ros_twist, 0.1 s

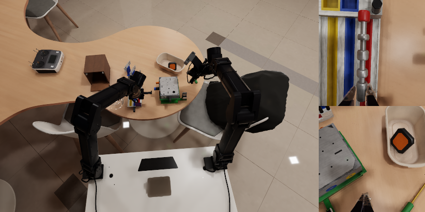R 458 -202 157, 44 55 -71, 78 -62 0, 0. L 397 91 55, 37 -2 -93, -6 -100 0, 11. Camera -139 -7 927, 47 -2 -88, -7 -100 -1

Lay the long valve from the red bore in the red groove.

right_twist: {linear: {x: 0.000, y: 0.000, z: 0.000}, angular: {x: 0.00, y: 0.00, z: 0.00}}
right_gripper: {position: 0.000}
left_twist: {linear: {x: 0.002, y: -0.011, z: -0.058}, angular: {x: 0.00, y: 0.00, z: 0.00}}
left_gripper: {position: 0.000}
